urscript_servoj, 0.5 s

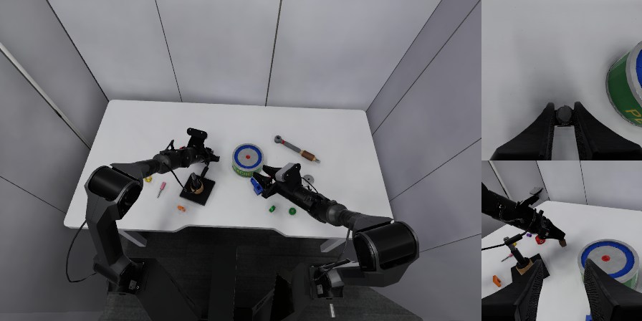R joints 17 87 -22 -43 -51 36, 299 -98 180, 62 74 -26, 69 -68 -26, 37. L joints -25 112 -63 -23 4 15, 433 95 74, 56 -31 -77, -34 -93 13, 16. Camera -89 -22 936, 50 -1 -87, 2 -100 2
servoj([0.2951, 1.5175, -0.3872, -0.7445, -0.8931, 0.6318]) # right
rq_move(160) # right
servoj([-0.4348, 1.9589, -1.1008, -0.4064, 0.0653, 0.2597]) # left
rq_move(215) # left

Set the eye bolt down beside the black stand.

servoj([0.2871, 1.5046, -0.3876, -0.7602, -0.8975, 0.6319]) # right
rq_move(157) # right
servoj([-0.4103, 2.0366, -1.0196, -0.0691, -0.1804, 0.0762]) # left
rq_move(255) # left
